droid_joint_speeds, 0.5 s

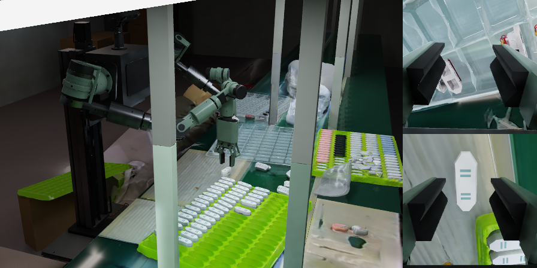R joints 165 -106 -114 -51 31 115 -22, 438 22 70, 1 0 -100, 96 -27 1, 37. L joints 39 75 -44 -115 -60 132 -64, 359 328 79, 1 22 -98, -39 -90 -20, 40. Camera 938 -1677 846, -32 88 -34, 94 34 0

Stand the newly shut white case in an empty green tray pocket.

[-0.01, -0.01, 0.02, 0.00, -0.03, 0.01, -0.01, 0.48, 0.25, -0.06, -0.03, -0.20, 0.10, 0.07, -0.86, 0.64]
